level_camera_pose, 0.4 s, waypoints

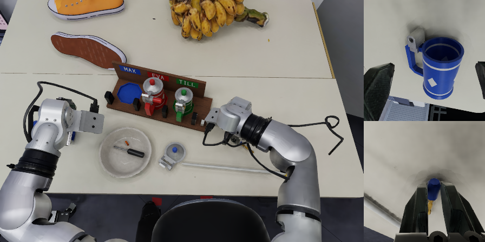R 166 665 223, 16 98 -10, 54 0 84, 13. L -307 588 239, -27 94 22, -7 21 -97, 81. Camera 678, 0 92 39, 100 0 0
R541666306516598490554500584013 L423647310473594522493521403081

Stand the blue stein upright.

R541666306516598490554500584000 L411652309453588511496510401082
